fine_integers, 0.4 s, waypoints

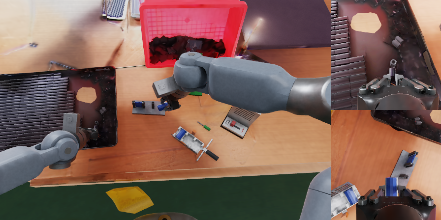R 540 -21 120, 13 24 -96, 92 33 21, 26. L 497 267 16, 49 -6 -87, -12 -99 0, 12. Camera 155 0 901, 43 -3 -90, -5 -100 1
54046,-2069,12031,-17539,-25404,-4286,2618,49657,26685,1581,30016,-1812,7969,1217

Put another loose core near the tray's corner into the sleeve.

54044,-2062,12040,-17544,-25407,-4261,0,49608,26083,4603,29977,-2238,8211,0
